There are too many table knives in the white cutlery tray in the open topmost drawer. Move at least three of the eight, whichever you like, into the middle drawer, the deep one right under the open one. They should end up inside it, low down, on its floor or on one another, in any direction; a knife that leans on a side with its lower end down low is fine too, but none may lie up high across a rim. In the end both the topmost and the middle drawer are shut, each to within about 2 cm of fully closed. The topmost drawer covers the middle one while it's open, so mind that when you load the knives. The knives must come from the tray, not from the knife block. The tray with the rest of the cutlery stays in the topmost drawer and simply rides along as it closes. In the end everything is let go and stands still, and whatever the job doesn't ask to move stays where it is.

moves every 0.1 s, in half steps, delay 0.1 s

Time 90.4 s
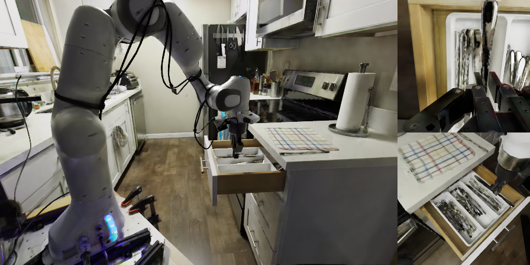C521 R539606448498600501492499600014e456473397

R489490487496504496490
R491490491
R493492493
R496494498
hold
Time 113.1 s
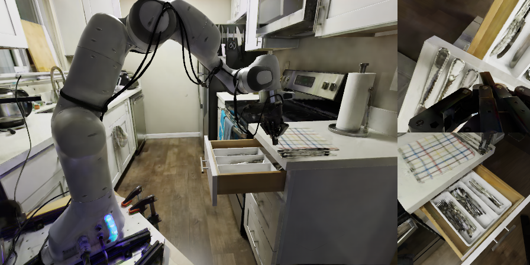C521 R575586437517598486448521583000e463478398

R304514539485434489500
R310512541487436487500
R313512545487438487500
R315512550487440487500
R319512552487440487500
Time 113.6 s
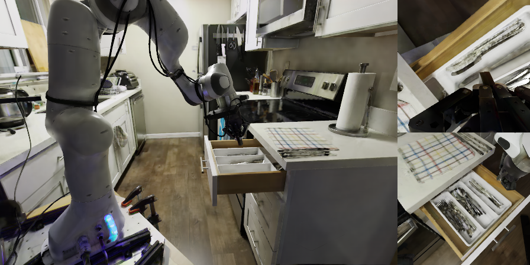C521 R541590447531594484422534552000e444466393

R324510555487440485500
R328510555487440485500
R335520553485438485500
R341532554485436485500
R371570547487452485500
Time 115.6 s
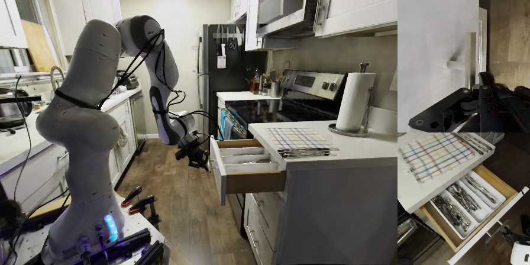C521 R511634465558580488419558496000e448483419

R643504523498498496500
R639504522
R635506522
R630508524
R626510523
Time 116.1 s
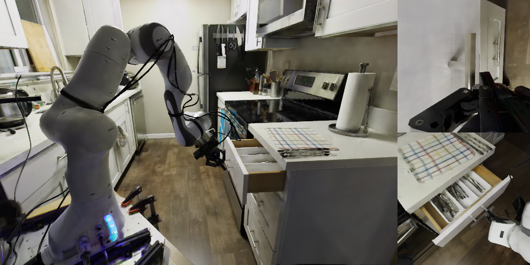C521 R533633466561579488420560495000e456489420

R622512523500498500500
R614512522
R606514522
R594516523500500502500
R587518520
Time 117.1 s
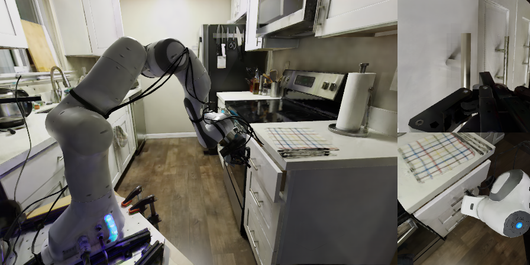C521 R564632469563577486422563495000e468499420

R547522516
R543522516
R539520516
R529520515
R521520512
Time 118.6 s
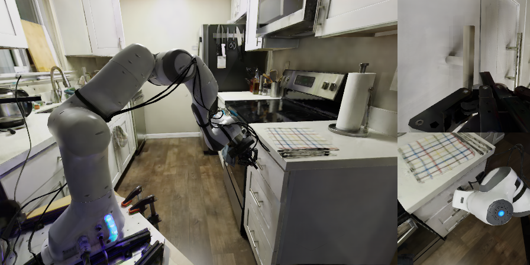C521 R572635471561578487421561494000e473506420

R498496500
R498496500
R498496498
R498496498
R498496498
R498496498
R498496498
R472504496500500498500
R446514495
R428544498500502496534
R420566501501502492534
R445604511501502492531
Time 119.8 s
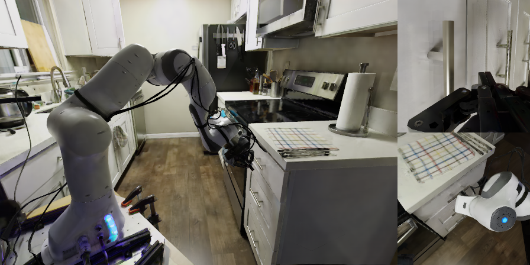C521 R566639472561579487420560494007e472508422

R472638520501502490523
R508662523501502490514
R536674525501500490505
R569662518503500490500
R589646510503500490500
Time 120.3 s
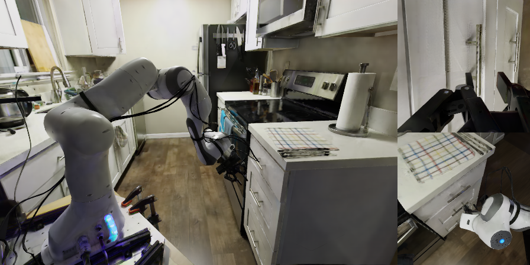C521 R559662474561578486421561494034e472522428

R594616504505500490500
R588592502505500492500
R570568504505500494500
R553554509
R537540511
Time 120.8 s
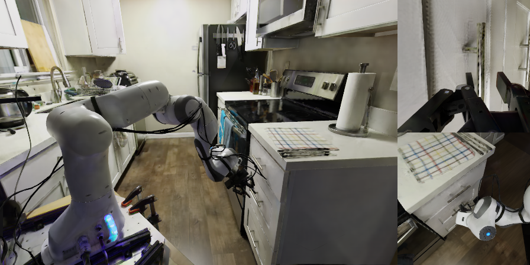C521 R571679472563576486423563495034e477545426

R527534512
R519524510
R513520507
R510514503500500498466
R508512501500500500466
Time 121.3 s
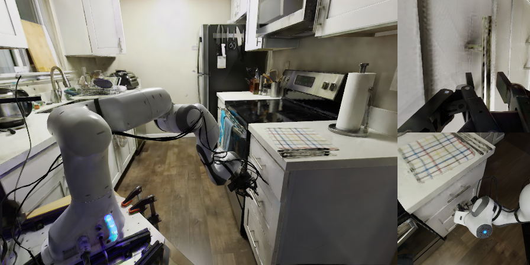C521 R575683473564576487423564495032e478551424

R506512501500500500469
R504512498500500500478
R508508499500500498487
R510506499500500498488
R510506499500500498488
R510506499
R510506499
R510506499
R510506499
R482506496
R454506496
R406506492
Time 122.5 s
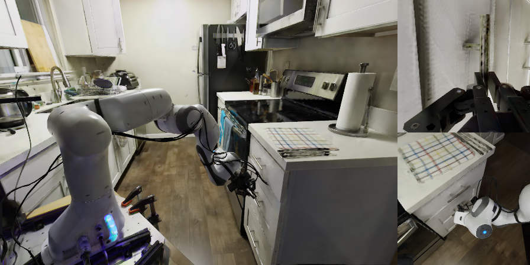C521 R574683474564576487423564495012e477551425

R358506489
R311506485
R279504482
R259504482501502508490
R251504482501502508490
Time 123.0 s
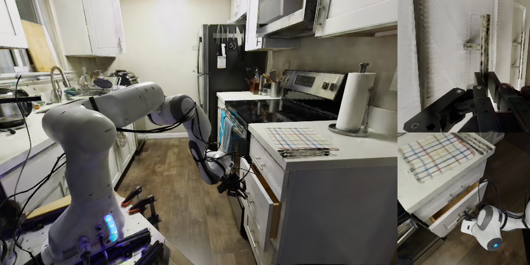C521 R559683473567573487426567494012e469544433

R249504481501500508490
R253504482503500508490
R259504482503498508490
R265504481505498509490
R273504482505498509490
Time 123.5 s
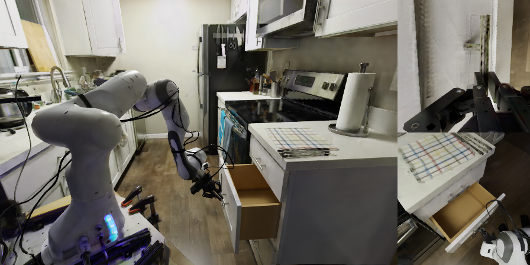C521 R524683470567572485426567494012e451532443

R281504482505498509490
R309504485505498509490
R332504487505498509490
R371504488505500509490
R398504491503500508490
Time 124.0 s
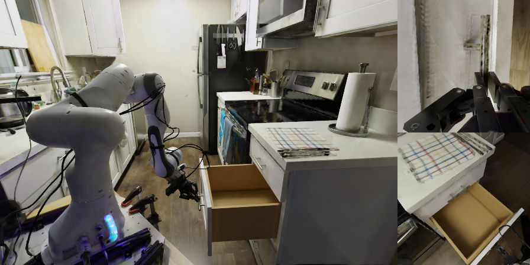C521 R493683468567573486426567493012e437525447

R426504493503502506490
R444504495503502506490
R458504496504502504490
R466504495504502504490
R468504495506502505522
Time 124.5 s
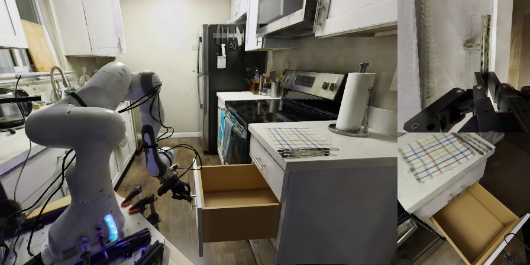C521 R485683468566574486425566493012e434524447

R468504495506502505522
R468504495506502505522
R476500494504502502514
R487498491502502500505
R499494490
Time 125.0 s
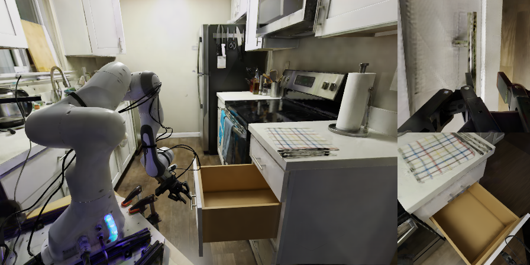C521 R480684468564576487423564494035e433524447

R507492493
R510490495
R512490499
R510490501
R506492503
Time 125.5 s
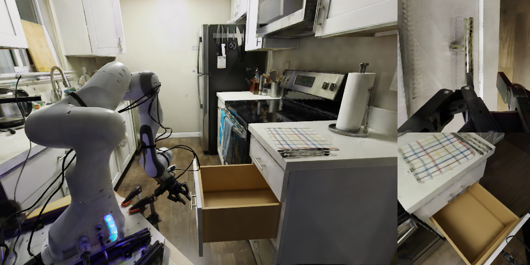C521 R480685467564575486424564495034e433523447

R502492502
R488480505
R475468506
R467460507
R463456507
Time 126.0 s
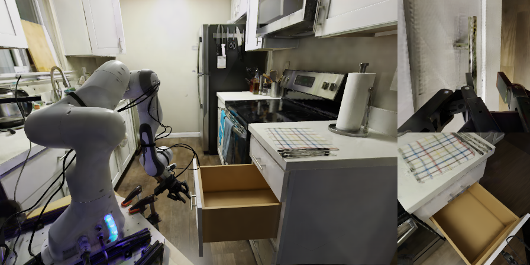C521 R480682468564575487424564495034e432521447

R468462503
R474468498
R485480493
R491490491
R495496491
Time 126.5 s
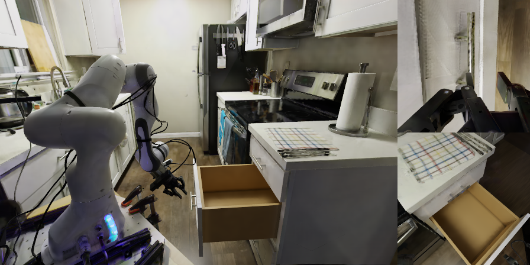C521 R475676469564576489423564494034e430516446

R497498494
R498500496
hold
hold
hold
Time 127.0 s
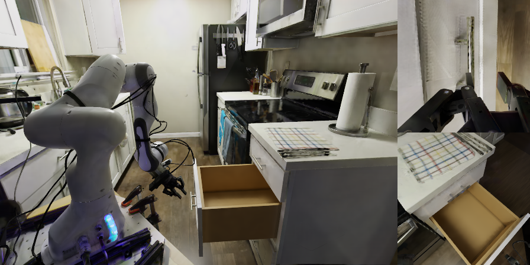C521 R474676468565575487424565495034e429515446

hold
hold
hold
hold
hold
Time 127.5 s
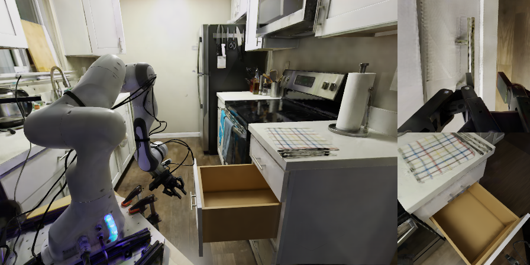C521 R474676468565575487424565494034e429515446

hold
hold
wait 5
R497474492504506502500
R495448484506512505500
R501400472511522507500
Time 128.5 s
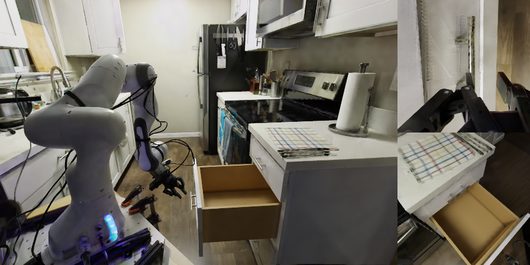C521 R475675469565575486424565495034e430513445

R503360462515532511500
R516326461519538514500
R525308464520540518500
R539304463520540518540
R548308462520540518540
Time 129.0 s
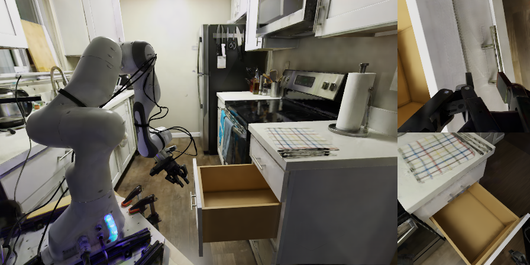C521 R480653466558579481422561516035e434495434

R568328458520540518540
R582346455522540518533
R598366455522538518524
R610378456522538518516
R616386458523538516507
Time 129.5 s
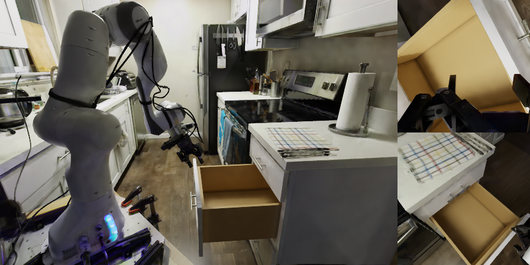C521 R497623460545586476426551543074e440474411

R620390463523538514500
R621390469523538512500
R625390473523538512500
R629390473519538512500
R631390476519538512500
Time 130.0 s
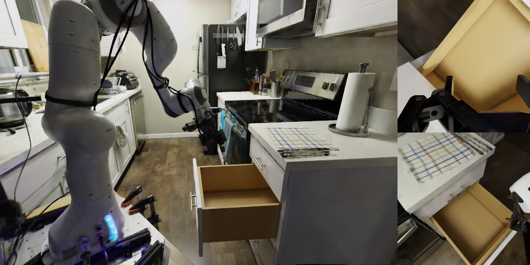C521 R522602453530593479436536568078e443467397

R633392476517538512500
R635394476517538512500
R643416471517540512500
R654438466517540514500
R666472461515540513500
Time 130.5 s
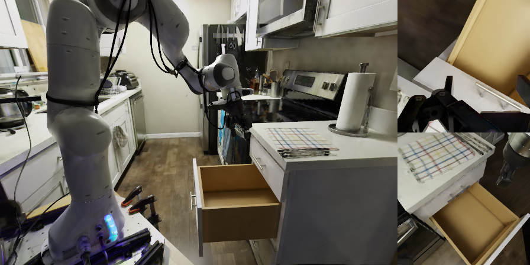C521 R546581445518597485453522586078e447467392

R677500456515540513500
R685516456515540513500
R687524456513540513500
R686522458513538513500
R684518462513536513500
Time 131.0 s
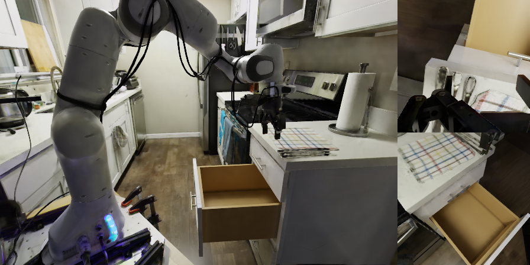C521 R575578433506600494476508597078e463477395

R655534476511530509500
R628550485507524507500
R584570504504514504500
R551578517500508502500
R528568525
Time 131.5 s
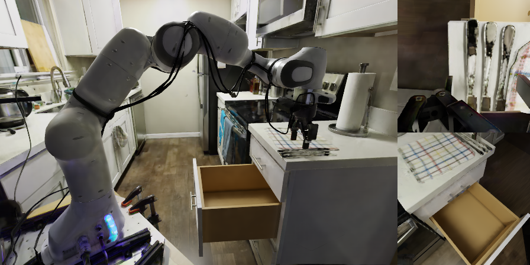C521 R597584425500600500492500600078e482495395

R516552524
R516534522
R516524518
R515520515500504496500
R515520513500504496500
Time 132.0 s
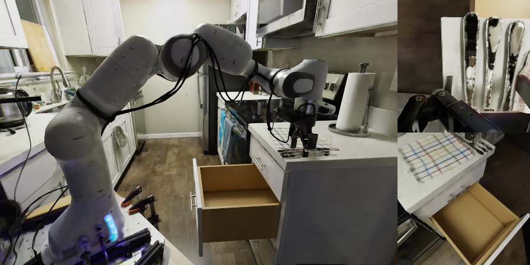C521 R598592426498600500492500600078e485500396

R515516513500504496500
R515514513498504496500
R515512513498504496500
R515510513499504494500
R515510513500504496500
R513508513500504496500
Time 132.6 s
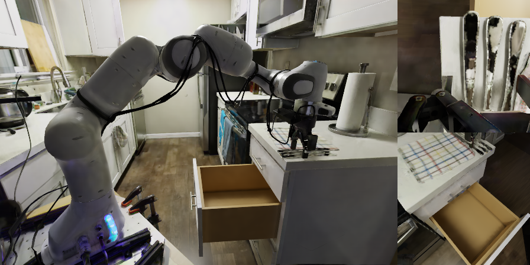C521 R598593426498600500492500600078e486501396

R511508511
R509506509
R505504507
R502500504
hold
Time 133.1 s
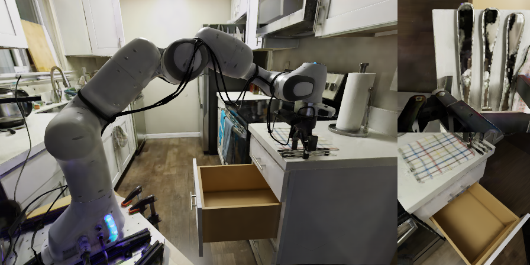C521 R600594428499600500493500600078e486503397

hold
hold
hold
R498500496
R498500496
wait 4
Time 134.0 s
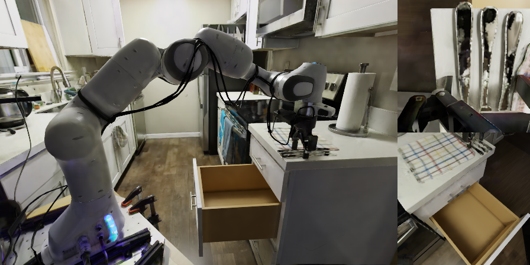C521 R600594428500600500494500600078e486503397

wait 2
R498500500498500500460
R498500500500500500460
R498500500500500500460
R496506502500500500460
R494510503500498502460
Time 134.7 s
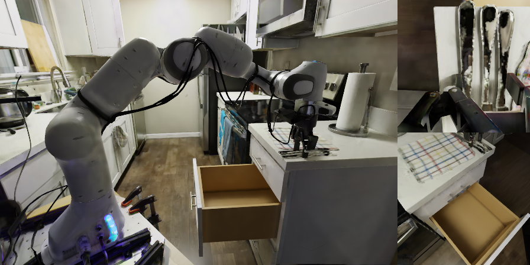C521 R601593427501600500494500600053e486503397

R492508503500498502460
R492508503500498502460
R492510503500498502460
R492510503
R492508503
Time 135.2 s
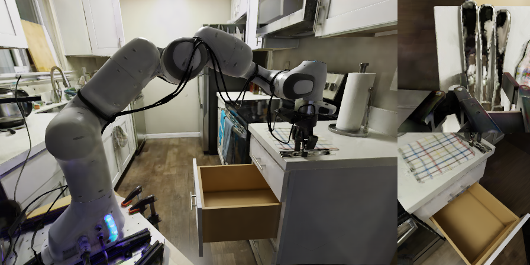C521 R601593427501600500494500600047e486502397

R492510503
R492510503
R492488503
R492466501
R484450505
R475432508
R463428515
R450430518
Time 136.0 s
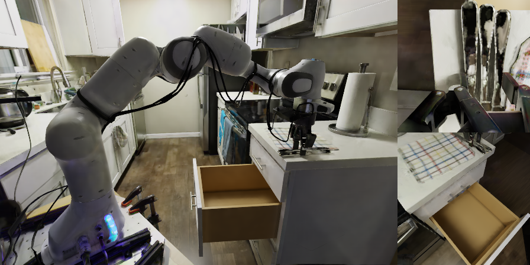C521 R600591429500600500493500600047e485501398

R449440513
R453450506
R470458495
R485464489
R495468484
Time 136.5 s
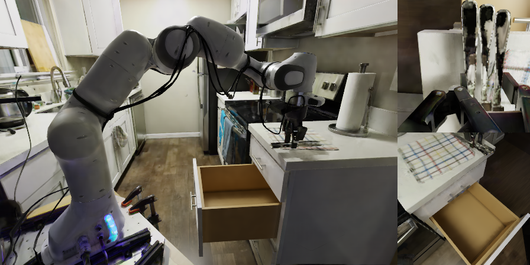C521 R592586434498600501491499600047e481495398

R499470484
R503470486498504496490
R503468488498504496490
R503470490
R501478492
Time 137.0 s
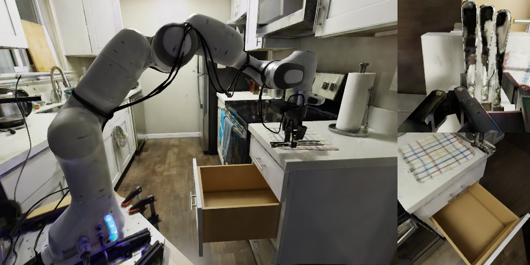C521 R592584433499600501493499600047e480494398

R501490494
hold
R500506500
R500506500
R502504502
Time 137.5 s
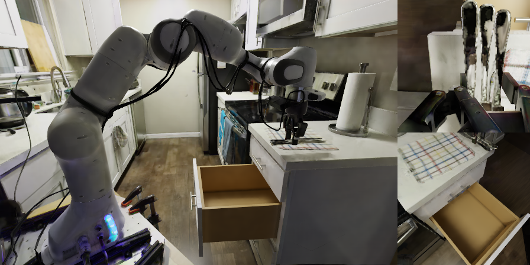C521 R592582432500600500494500600047e479492397

R504502504
R504502504
R504502504
R504502502
R504502502
R504502502
R504502500
R481500514
R457498526
R413496548
R372492563
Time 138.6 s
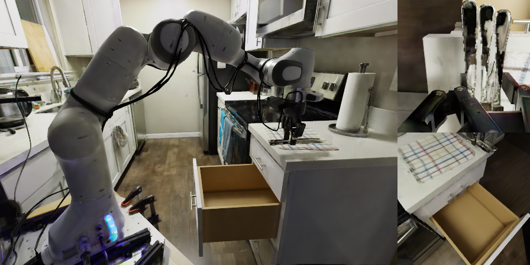C521 R590583434500600500494500600047e477491398

R335486568
R313480566
R301480552
R296482540
R297490528
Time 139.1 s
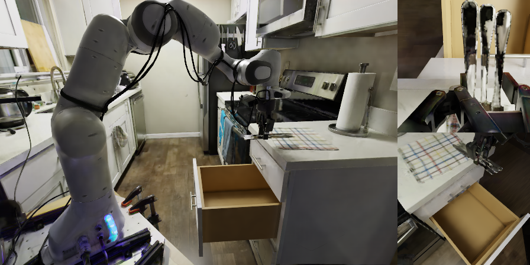C521 R566582450500600499493501600047e463479400

R297498522
R326536519
R356570517
R407618512
R447650509
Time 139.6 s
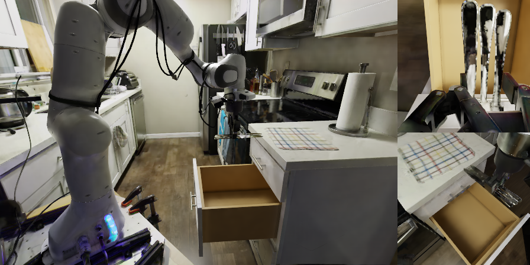C521 R535587460500600500493500600047e449470397

R477672510
R495682516
R500688522
R501688528
R505684531
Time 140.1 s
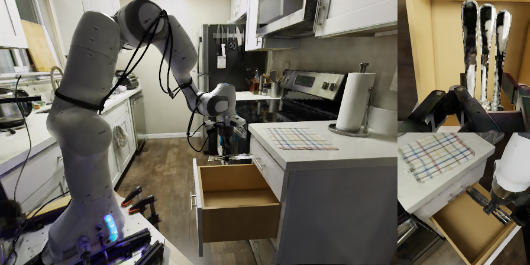C521 R530618462501600499492501600047e456479407

R511682533
R515682531
R517684532
R524688524
R528690521
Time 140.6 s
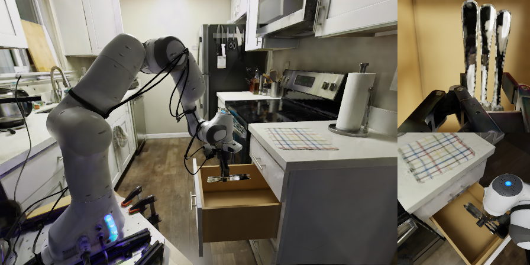C521 R529651467500600498492502600047e467499420

R533688513
R535686509
R534666507
R530648507
R526622506
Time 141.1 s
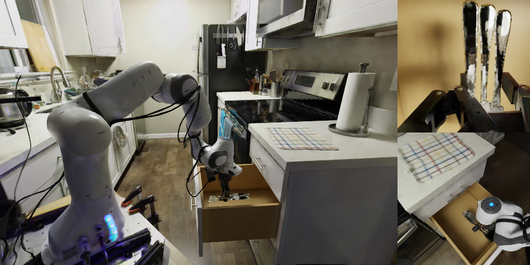C521 R531683468500600498492502600047e475526426

R521602508
R517576508
R516560505
R514544503
R512532501
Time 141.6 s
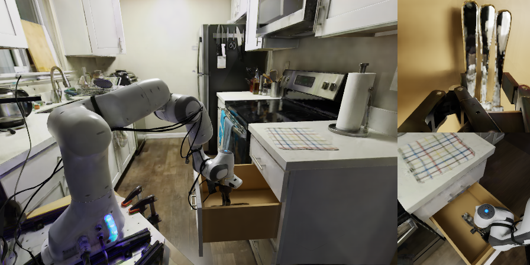C521 R532699469500600498492502600047e477542427

R510522499
R508512497
R507508495
R505504494
R505504492
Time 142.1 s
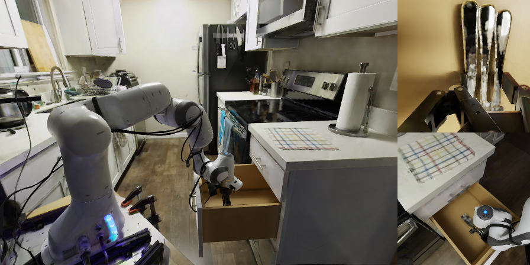C521 R533702469501600499492501600047e477546426

R503504492
R503504492
R501504494
hold
hold
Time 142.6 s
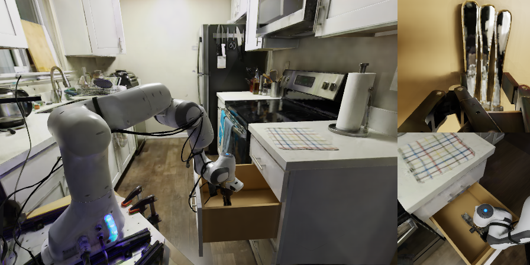C521 R534702469500600500495500600047e477547426

hold
hold
hold
hold
hold
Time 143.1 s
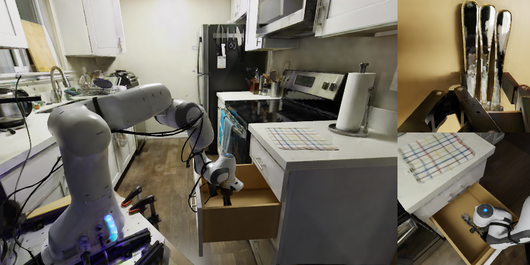C521 R534702469500600500493500600047e477547426

R500498498500500500514
R500498498500500500514
R500498498500500500514
R500500498500500500509
hold
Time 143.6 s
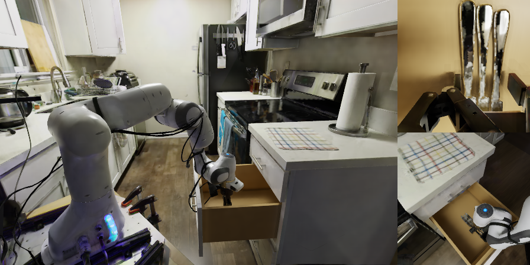C521 R534702469500600500493500600061e477547426

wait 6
R496474498
R496446498500500498500
R494400499502500496500
R492356499505500492500
R476324496507500491460
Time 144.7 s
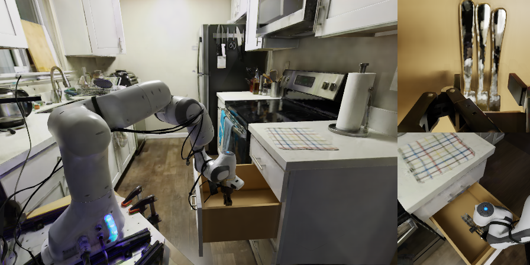C521 R535697469501600501493499600061e477541426

R459306488507500491460
R430306480507500493460
R408310472507500493460
R393316466505502492460
R387320464505502490469
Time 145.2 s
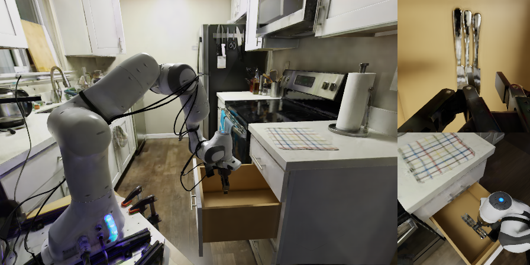C521 R530668470505600506493494600026e472513424

R381330463507502491478
R377338463507504489488
R361372463507506489500
R342404466507506489500
R330438469507506489500
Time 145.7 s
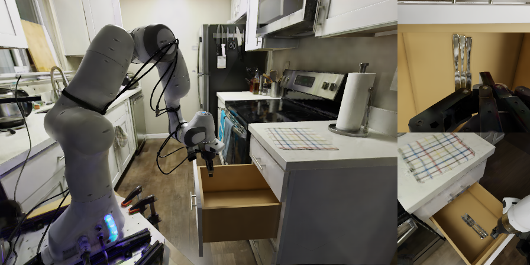C521 R509642467509599510491491599000e457487418

R326462472509508487500
R357498477509508485500
R389526482509508485500
R441566489508508483500
R480600496508510483500
